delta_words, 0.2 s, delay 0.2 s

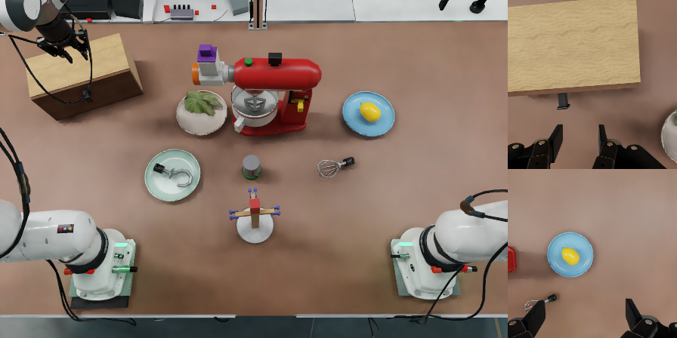R 511 569 650, 7 100 -3, 100 -7 0, 89. L -555 755 662, -5 100 6, 96 3 26, 44. Camera 1058, -1 93 36, 100 1 0

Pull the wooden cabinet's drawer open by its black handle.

L left 56 down 106 near 26 tipaway 10 ccw 5 tipleft 2 close 1
